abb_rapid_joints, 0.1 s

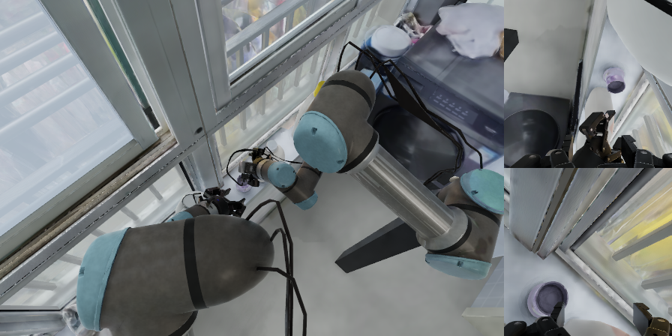R joints 104 -26 115 -213 -105 148, 581 -131 160, 59 -11 -80, 51 -72 47, 76. L joints 56 -43 123 -203 -119 37, 488 25 281, 12 -67 -73, 98 18 1, 56. Camera 206 220 1220, 31 -30 -90, -70 -72 0
T_ROB_R: MoveAbsJ [104.2,-26.1,114.8,-212.7,-104.5,148.4], vmax, fine, tool0;
T_ROB_R: g_MoveTo 76.4;
T_ROB_L: MoveAbsJ [55.9,-42.7,123.3,-203.4,-118.8,37.4], vmax, fine, tool0;
T_ROB_L: g_MoveTo 55.8;

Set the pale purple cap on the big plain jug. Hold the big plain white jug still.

T_ROB_R: MoveAbsJ [119.4,-3.4,96.2,-232.5,-131.8,184.8], vmax, fine, tool0;
T_ROB_R: g_MoveTo 76.1;
T_ROB_L: MoveAbsJ [68.5,-46.9,131.2,-208.0,-126.3,42.2], vmax, fine, tool0;
T_ROB_L: g_MoveTo 55.2;
